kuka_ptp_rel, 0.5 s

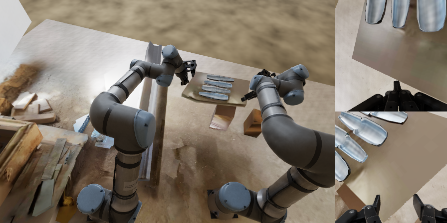R joints -109 -101 -99 -69 120 -42, 525 -487 215, 18 46 -87, 43 -83 -35, 60. L joints -109 -121 -75 -53 72 75, 669 -153 211, 22 -40 -89, -96 8 -27, 0. Camera -151 9 1063, 57 -3 -82, -2 -100 3

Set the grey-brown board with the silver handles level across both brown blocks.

R: PTP_REL {A1 -2.35, A2 0.88, A3 -0.81, A4 -1.45, A5 0.01, A6 -2.72}
R: GRIP(59.6)
L: PTP_REL {A1 -1.84, A2 0.98, A3 -1.64, A4 1.21, A5 0.68, A6 -1.80}
L: GRIP(0.3)
